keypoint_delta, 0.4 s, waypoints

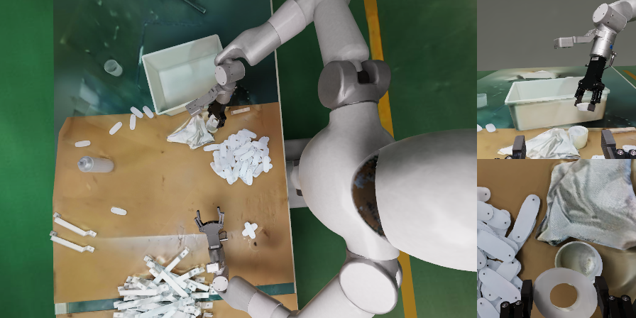R -102 869 225, -30 88 -38, -60 14 79, 56. L -111 776 -146, -18 -18 97, 98 -1 18, 69. Camera 994, 0 100 7, 100 0 0

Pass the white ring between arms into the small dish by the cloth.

R507505505487510526503497504 L500500500505500500496501498
